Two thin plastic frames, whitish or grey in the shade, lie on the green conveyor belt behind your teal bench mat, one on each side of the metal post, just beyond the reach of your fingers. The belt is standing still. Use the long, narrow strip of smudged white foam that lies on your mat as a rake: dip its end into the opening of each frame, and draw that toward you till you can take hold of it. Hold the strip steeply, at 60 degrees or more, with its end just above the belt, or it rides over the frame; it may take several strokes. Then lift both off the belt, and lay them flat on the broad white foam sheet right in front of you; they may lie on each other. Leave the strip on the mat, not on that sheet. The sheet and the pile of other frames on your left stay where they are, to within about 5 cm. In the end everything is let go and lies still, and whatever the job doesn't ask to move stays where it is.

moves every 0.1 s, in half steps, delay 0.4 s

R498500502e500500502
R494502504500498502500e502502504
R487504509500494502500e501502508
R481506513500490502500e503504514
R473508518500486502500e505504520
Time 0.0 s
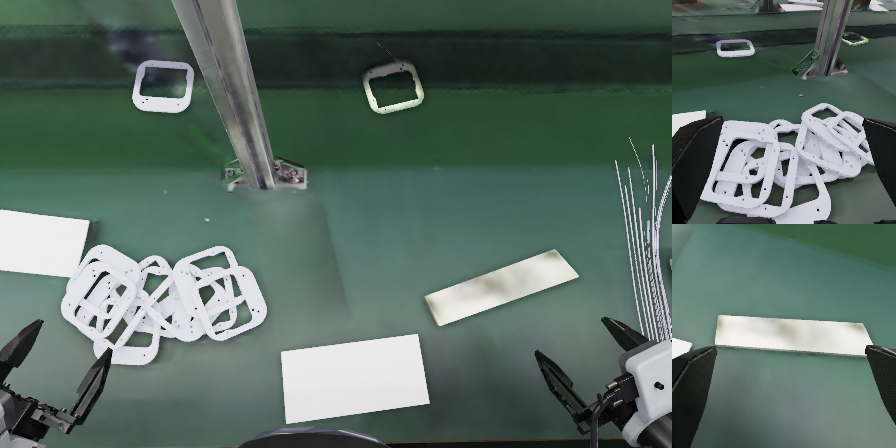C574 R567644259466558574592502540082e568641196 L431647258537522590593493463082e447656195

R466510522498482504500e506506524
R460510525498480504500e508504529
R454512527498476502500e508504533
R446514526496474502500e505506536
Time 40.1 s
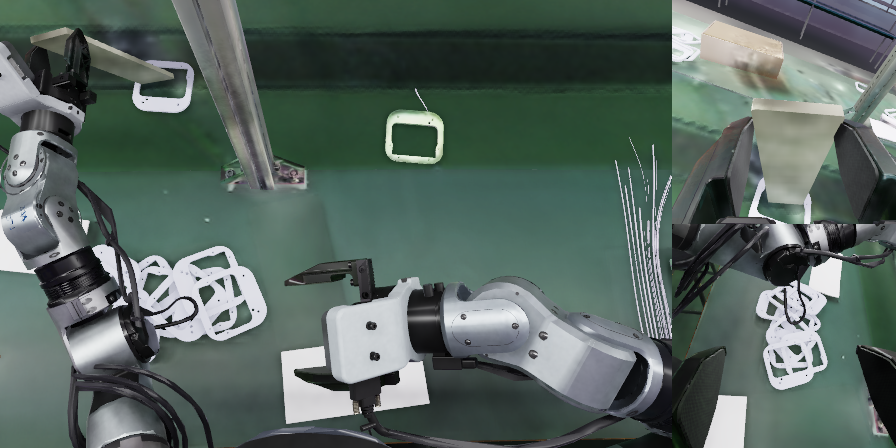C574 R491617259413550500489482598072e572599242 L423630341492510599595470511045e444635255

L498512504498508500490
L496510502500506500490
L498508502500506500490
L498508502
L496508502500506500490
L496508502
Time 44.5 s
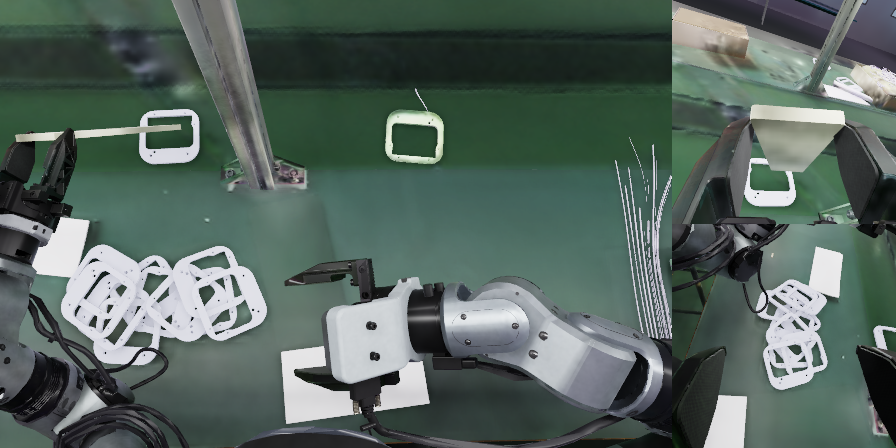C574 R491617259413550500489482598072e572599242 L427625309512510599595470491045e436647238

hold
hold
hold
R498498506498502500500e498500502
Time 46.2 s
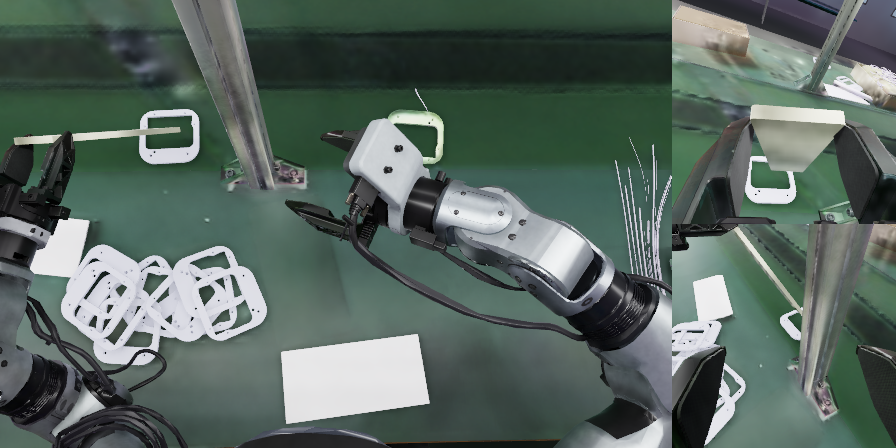C574 R494621301417535544549507587072e566608250 L427626308512510599595469491045e435647237

R618624568477572482500e471534514
R617616546479566479500e473532510
R610602526482558477500e475528508
R597584511486550477500e477526506
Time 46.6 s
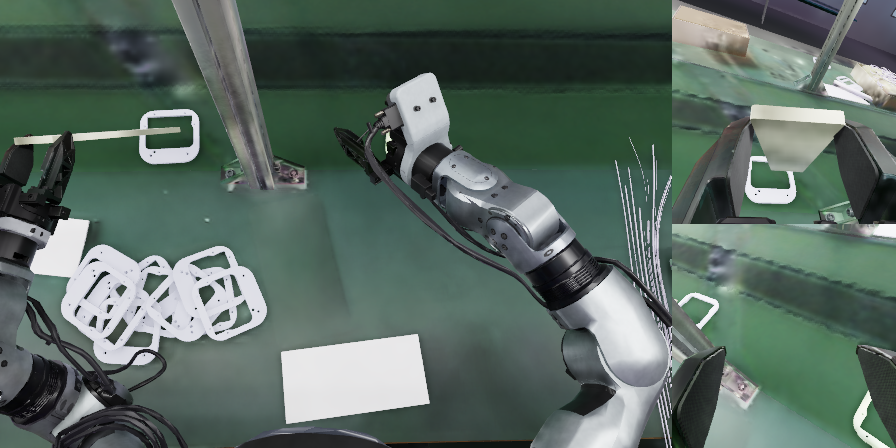C574 R512643325448547572585517550072e561615254 L427626308512510599595469491045e435647237

R582564502489540479500e482520505
R560544498493528481500e486514503
R534524498497516488500e490508503
R512508501498506494500e494502504
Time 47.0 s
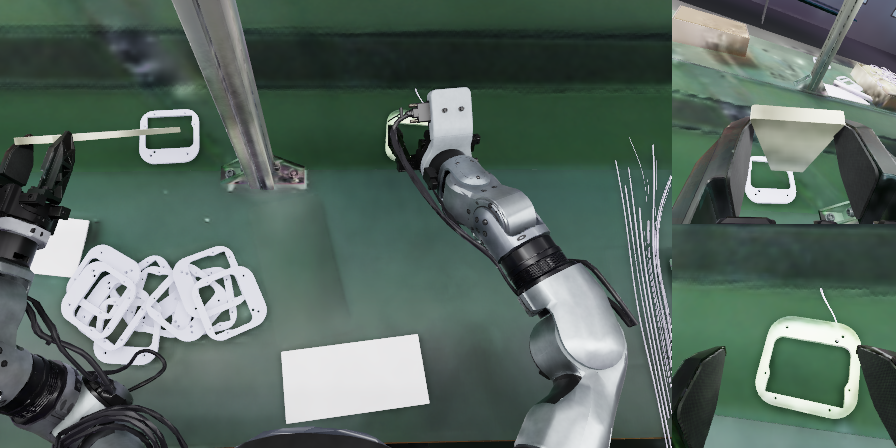C574 R533665332486562577599509511072e557622256 L427626308512510599595469491045e435647237

R498498504
R492496503
R488492503
R488490503
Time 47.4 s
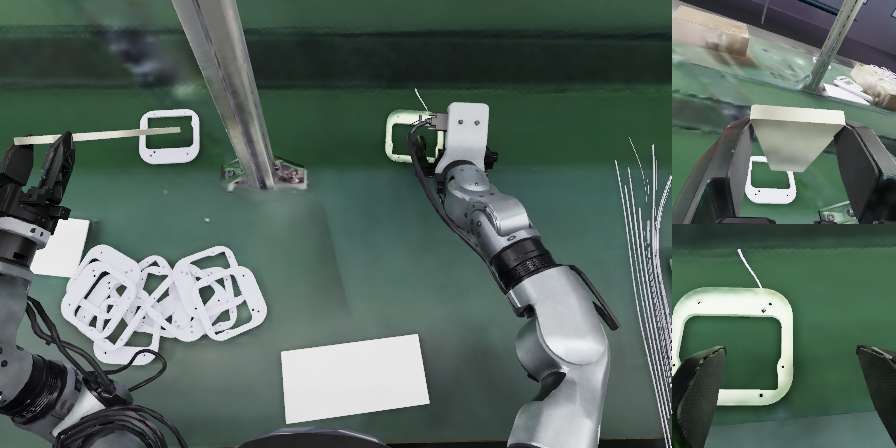C574 R544673331506566575600499493072e555625256 L427626308512510599595469491045e435647237

R488492503
R492492503
R494494504
R494496502
hold
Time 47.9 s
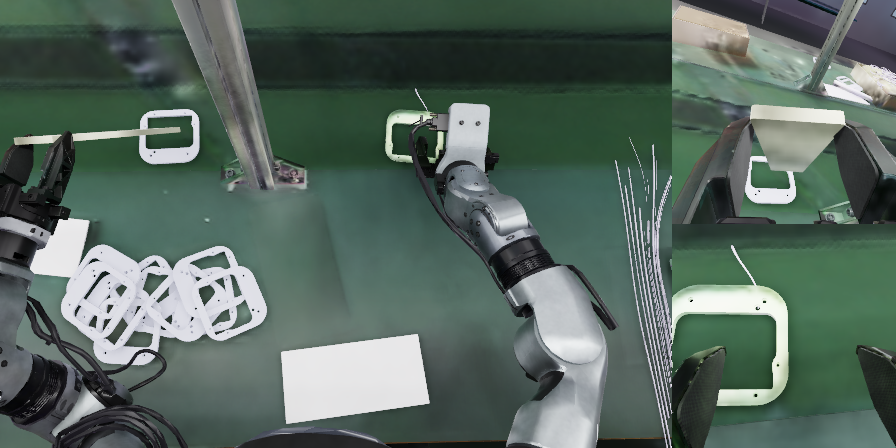C574 R544674331507567574600498492072e554625256 L427626308512510599595469491045e435647237

hold
hold
hold
R502502502502502500462
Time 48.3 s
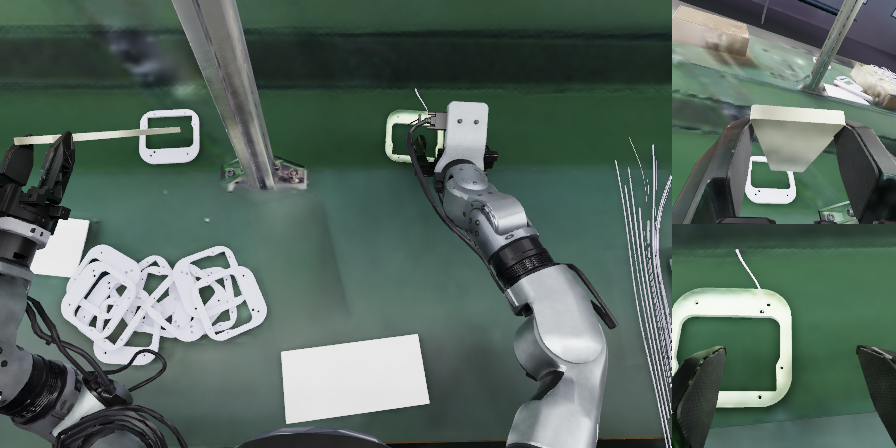C574 R543673331506566575600498493072e554625256 L427626308512510599595469491045e435647237

R500504502502502500462
R502508502500502500476
R504512500498502500494
R506514500
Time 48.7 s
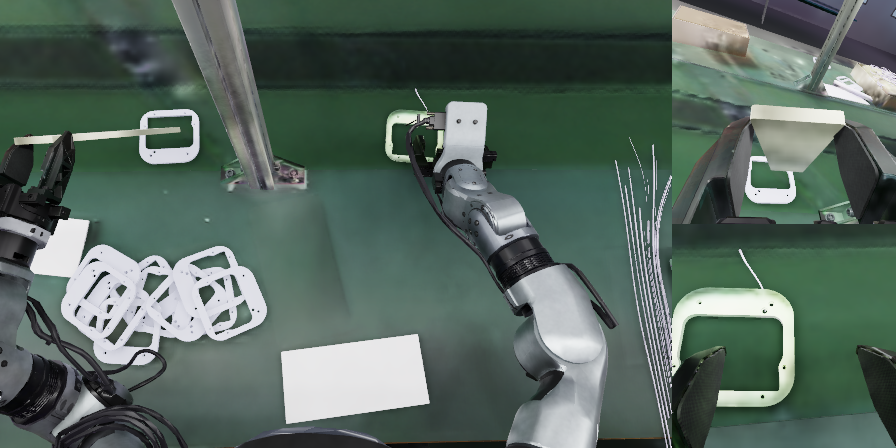C574 R543673331506566575600498493065e554625257 L427626308512510599595469491045e435647237

R504510500
R504508500
R504510500
R502512500
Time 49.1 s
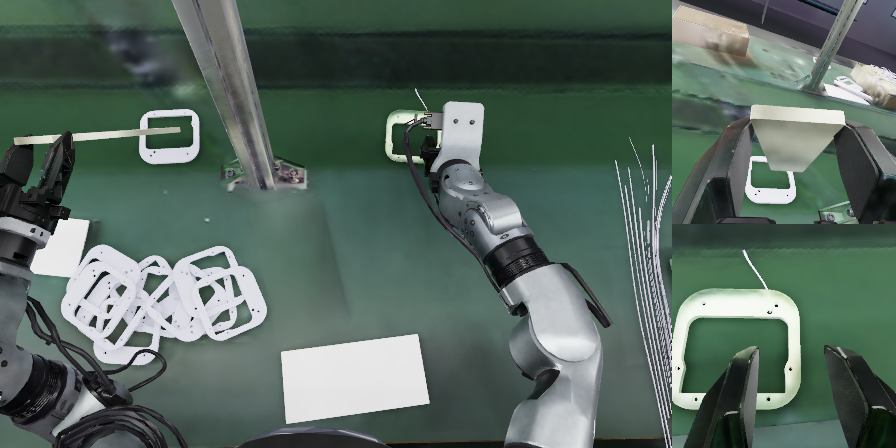C574 R542674332506566575600499493035e553625257 L427626308512510599595469491045e435647237

R504514498
R506514498
R506512498
R504514498
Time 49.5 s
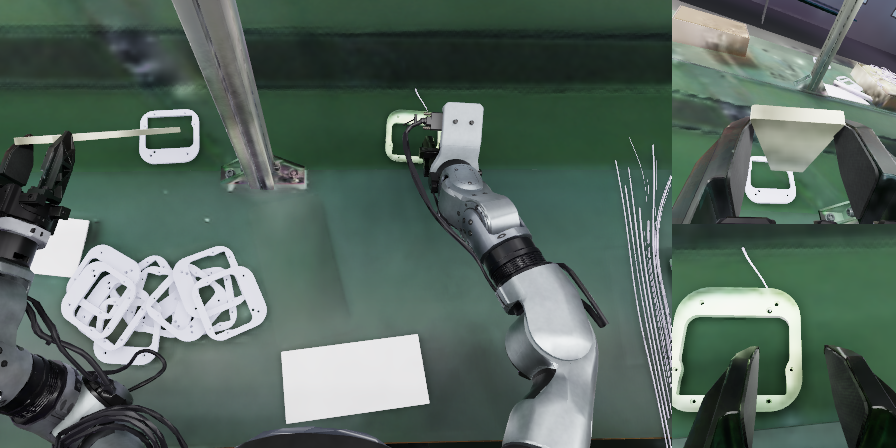C574 R542675332506566575600500493035e552626257 L427626308512510599595469491045e435647237

R504514496
R506514496
R506516496
R506516496
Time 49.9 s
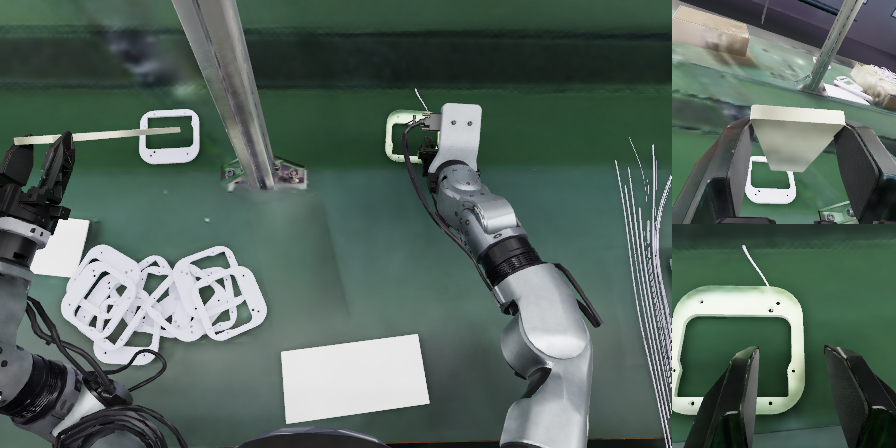C574 R542676332506566575600500493035e551626257 L427626308512510599595469491045e435647237

R506514496
R504514496
R504516496
R506516496
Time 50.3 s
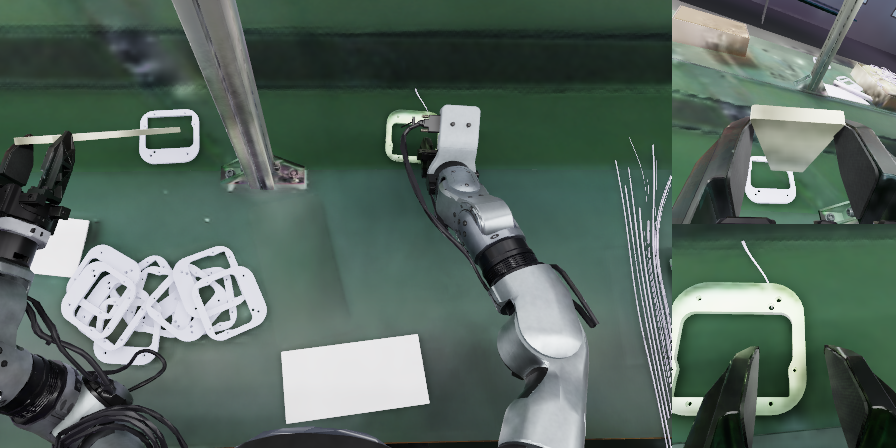C574 R542677332506566575600500493035e550627257 L427626308512510599595469491045e435647237

R506516496
R506516496
R506514496
R506516496
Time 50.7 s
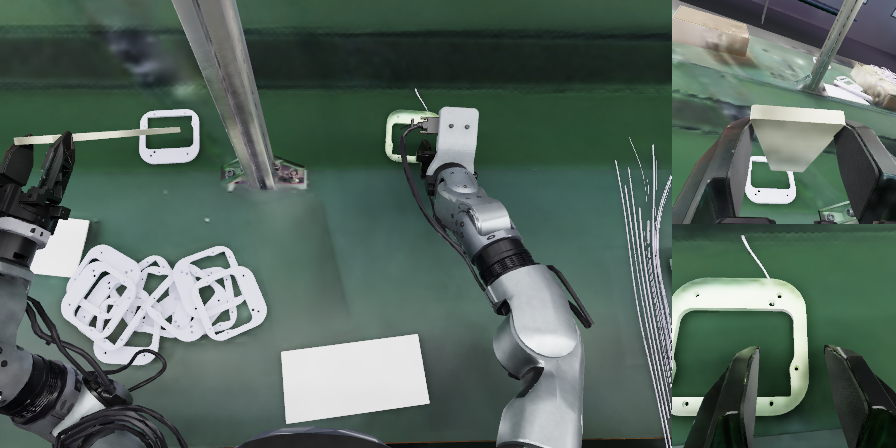C574 R542678332505566575600500493035e550628257 L427626308512510599595469491045e435647237

R506516496
R506516494
R508516495
R506518494
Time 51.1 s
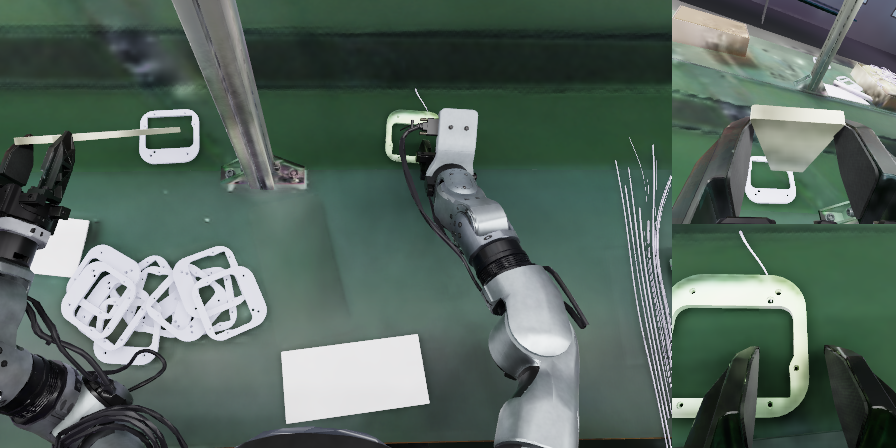C574 R542680333506565575600500492035e549628257 L427626308512510599595469491045e435647237

R504520494
R500500500500500500500
R500500500
hold
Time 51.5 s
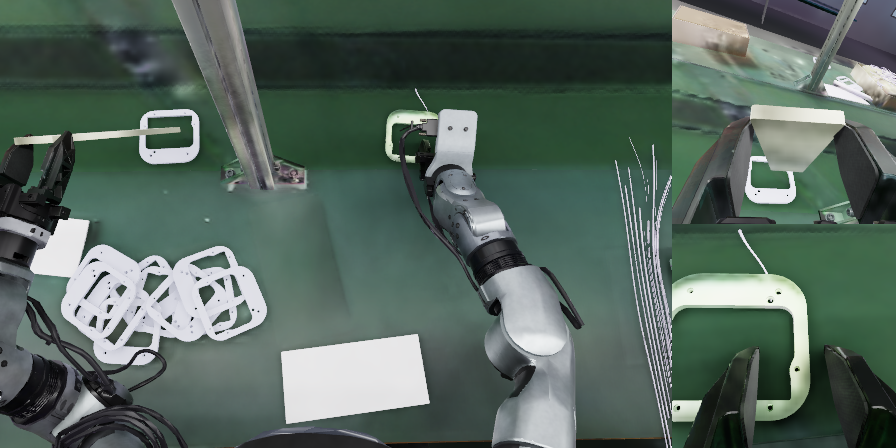C574 R542680333506565576600500492035e548629257 L427626308512510599595469491045e435647237

hold
hold
hold
hold
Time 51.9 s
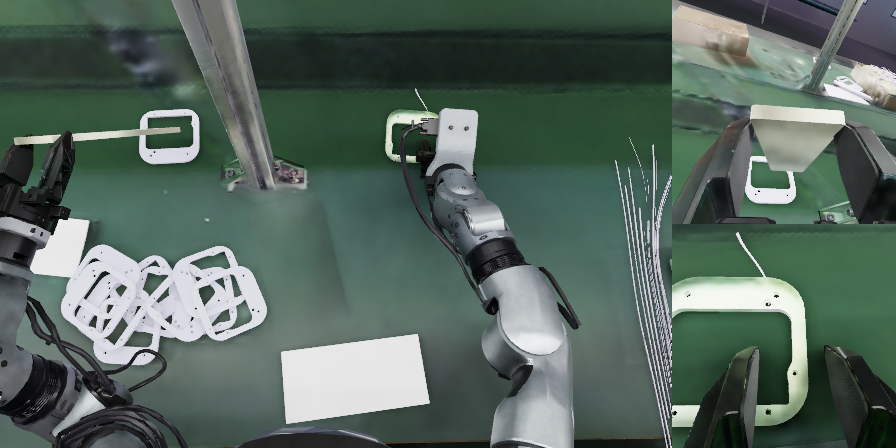C574 R542680333505564576600501493035e547629258 L427626308512510599595469491045e435647237

R500504500500500500466
R500504500500500500466
R500504498500500500481
R498504498500500500494
R500504498500500500494
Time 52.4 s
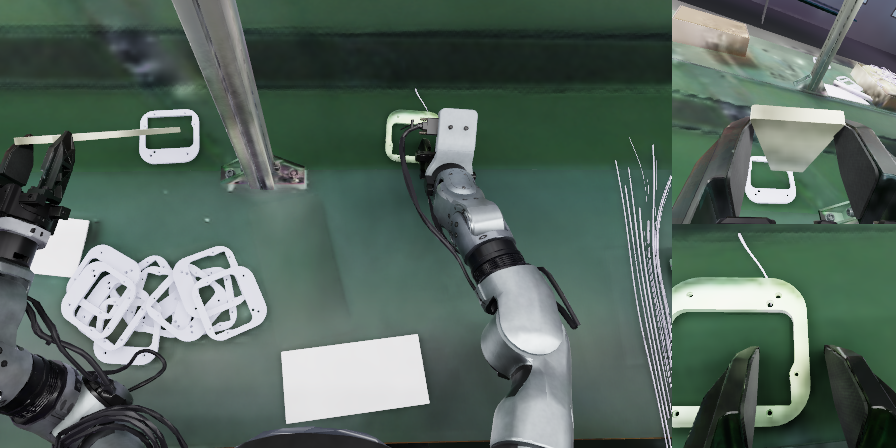C574 R542680333506564576600501492027e547629258 L427626308512510599595469491045e435647237

R504504498500500500494
R502504498
R504504498
R504488500
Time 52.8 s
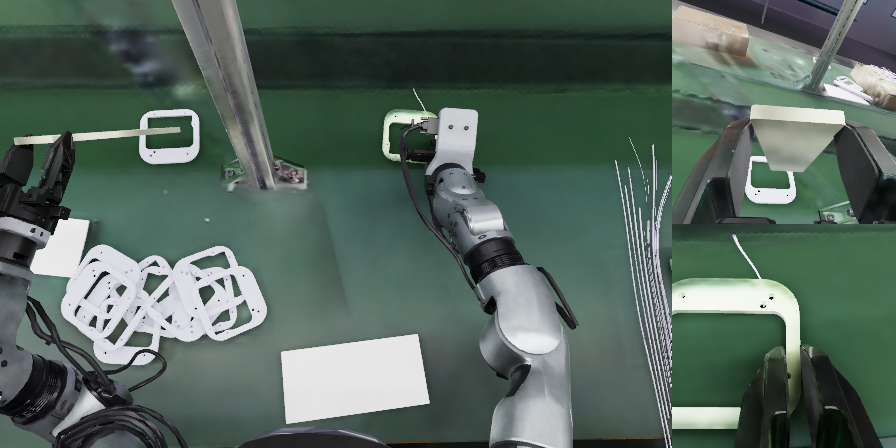C574 R542680334506564577600501492007e547629258 L427626308512510599595469491045e435647237

R502474504
R498436496
R495398490
R487418489
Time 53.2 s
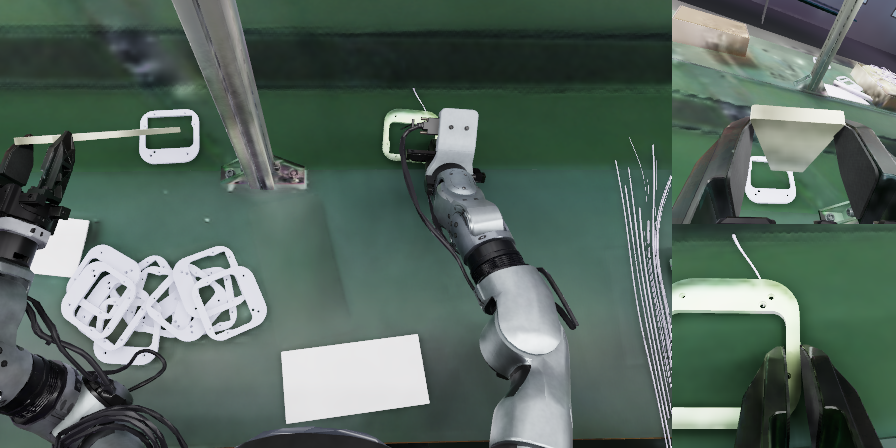C574 R543680334506564577600501492007e549628257 L427626308512510599595469491045e435647237

R468460494502494504494
R478484502
R493484508
R495484508
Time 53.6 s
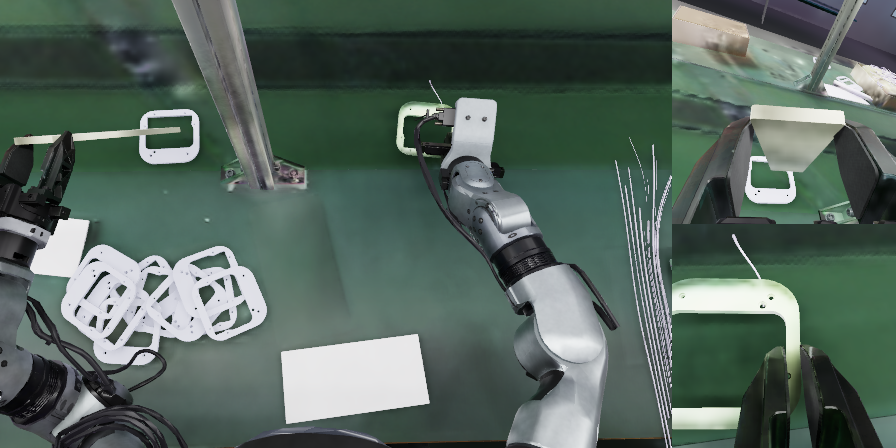C574 R545669332508564576600498491007e555624256 L427626308512510599595469491045e435647237

R493484508
R496488506
R498494504
R498496502
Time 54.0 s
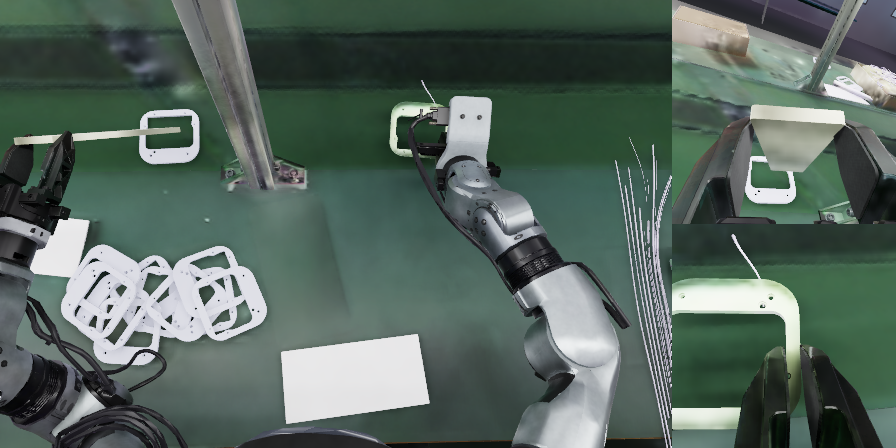C574 R543669331507565576600498492007e556623256 L427626308512510599595469491045e435647237

hold
hold
hold
hold
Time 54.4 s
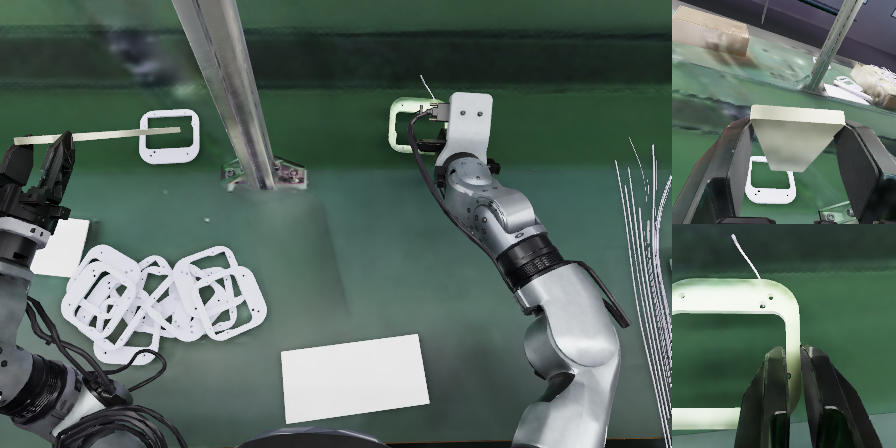C574 R543667332506564577600499492007e556622256 L427626308512510599595469491045e435647237

R500496502502498498494e502498500
R496486506508488495494e508496497
R487476509519472487494e517490493
R477468506525454480494e527486488
R461470491528436474494e533482482
R440482468526418472494e538478479
R423500432518404471494e540476475
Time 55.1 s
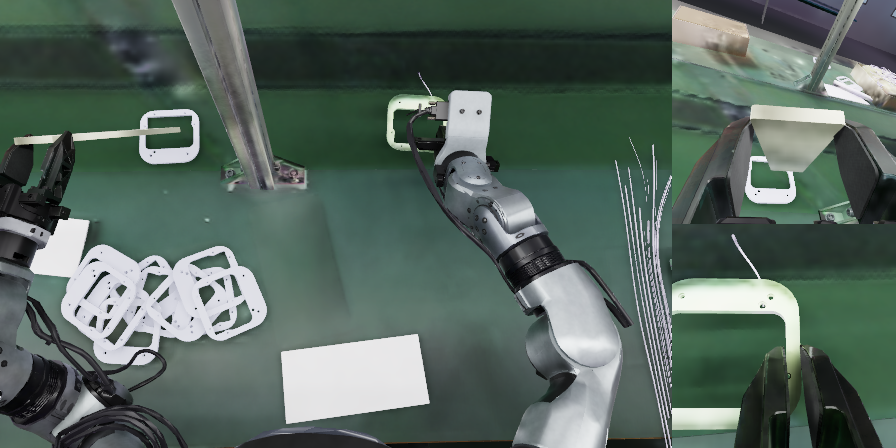C574 R542665333503561579600499496007e557621256 L427626308512510599595469491045e435647237

R411526390506394472494e540474471
R415548346494388476494e540474467
R425560306481386481494e537474462
R443564278473390486494e535476462
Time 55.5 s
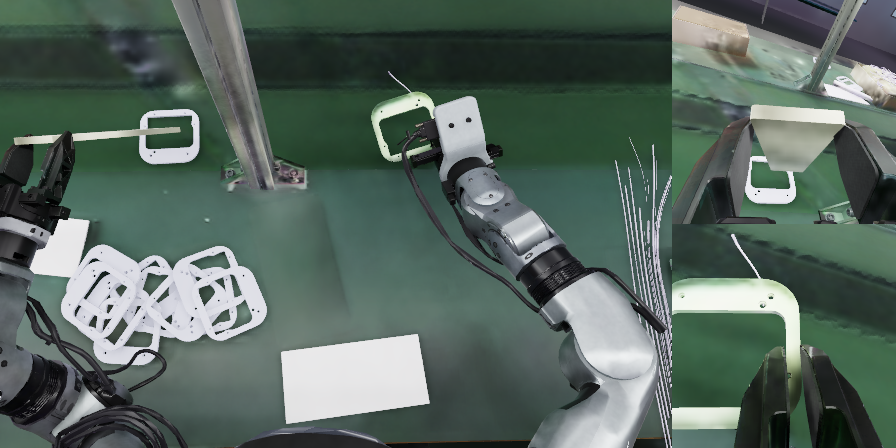C574 R533660329473549583589481541007e563617252 L427626308512510599595469491045e435647237

R464556265467396490494e531478462
R482540270464408495494e525480464
R496524295464424497494e520484469
R502514334470442500494e514488475
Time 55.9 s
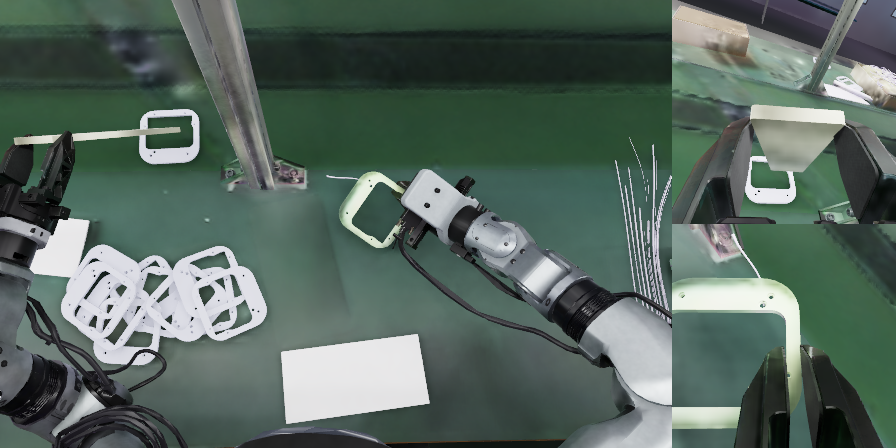C574 R520667299434559546542478588007e570612246 L427626308512510599595469491045e435647237

R506508388478462500494e509494485
R504506440488482501494e505500492
R506506474492494499494
R505508486
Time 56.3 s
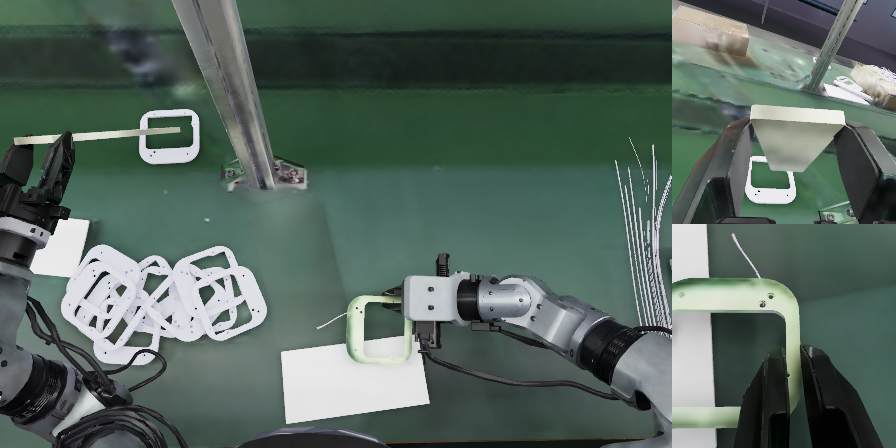C574 R518671268424565504499494600007e574609241 L427626308512510599595469491045e435647237

R505508490
R505508492
R505508492
R505508492
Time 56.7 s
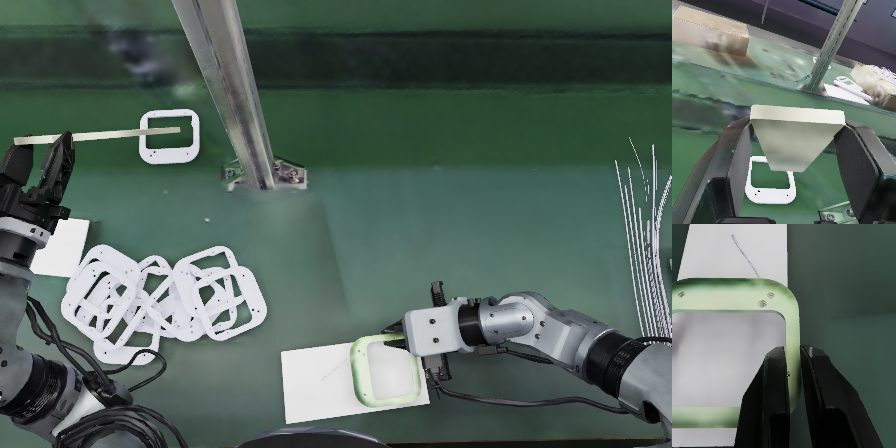C574 R518671259424564491487499599007e575608239 L427626308512510599595469491045e435647237

R504506494
R502504498
hold
hold
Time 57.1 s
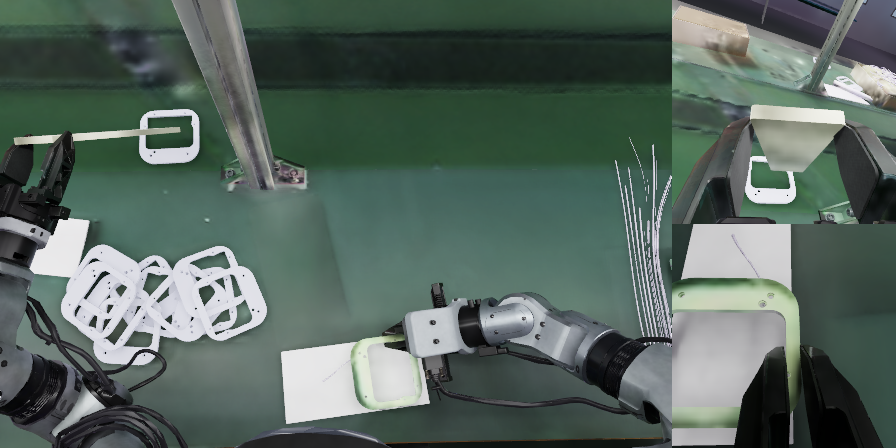C574 R518671258424564490487500599007e575608239 L427626308512510599595469491045e435647237

hold
hold
R500504498
R500506498
